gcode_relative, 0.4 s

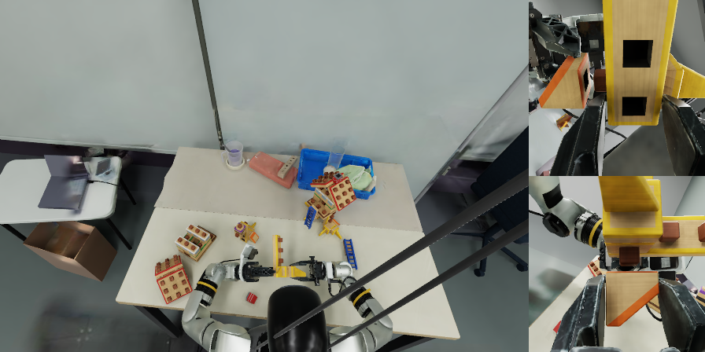R 227 -35 175, -10 98 15, 93 4 36, 31. L 217 28 191, -12 -90 42, -35 43 83, 31. Camera -103 78 1016, 66 -1 -75, 2 -100 3

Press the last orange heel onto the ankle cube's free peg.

T1 G91 G1 X-1.3 Y0.8 Z2.9 A0.0 B0.0 C-0.1 S0.0
T2 G91 G1 X0.0 Y0.0 Z0.0 A0.0 B0.0 C0.0 S0.0
